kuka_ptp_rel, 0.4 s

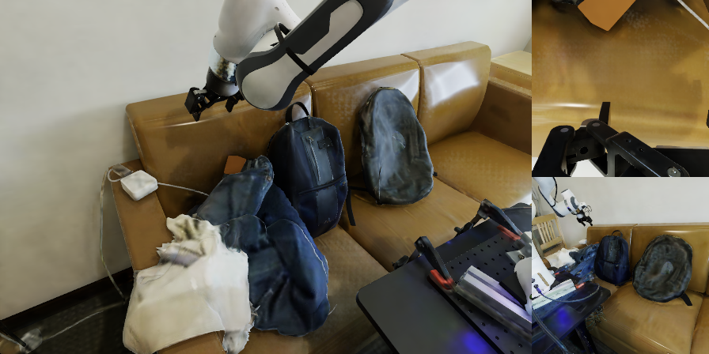R joints 44 40 -11 -97 -8 163 32, 661 420 447, 45 11 -88, -19 98 3, 88. Camera 26 617 823, 65 -38 -66, -45 -89 6

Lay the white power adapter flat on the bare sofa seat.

PTP_REL {A1 11.40, A2 14.55, A3 -6.54, A4 9.61, A5 1.75, A6 9.69, A7 3.45}
